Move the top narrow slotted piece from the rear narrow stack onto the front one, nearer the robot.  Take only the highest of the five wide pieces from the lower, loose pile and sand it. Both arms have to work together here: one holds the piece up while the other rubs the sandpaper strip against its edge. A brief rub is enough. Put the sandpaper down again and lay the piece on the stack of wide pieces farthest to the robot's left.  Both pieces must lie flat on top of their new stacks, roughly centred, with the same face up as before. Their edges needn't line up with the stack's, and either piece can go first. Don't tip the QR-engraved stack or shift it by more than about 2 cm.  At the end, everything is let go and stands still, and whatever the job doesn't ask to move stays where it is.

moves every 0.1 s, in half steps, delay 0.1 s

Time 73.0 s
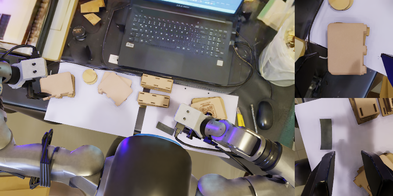C580 R529674265456588519545503589033e582626232 L430670295542590510522500402081e427617251

R498494507 L480504495497490505500
R497494505 L480504495497490505500
R497494505 L480504493495490505500
R495494505 L480504493495490505500
R495496505 L480504493495490505500
R496496507 L480504495497488505500
R498496507 L480504495497488505500
R497496505 L484504494497492505500
R497496505 L484504494497492505500
R497496505 L486502493497492505500
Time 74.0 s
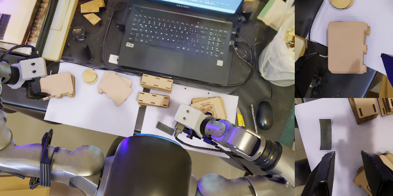C580 R529674265456588519545503589033e582626232 L429670295542590510523500403081e427616250

done
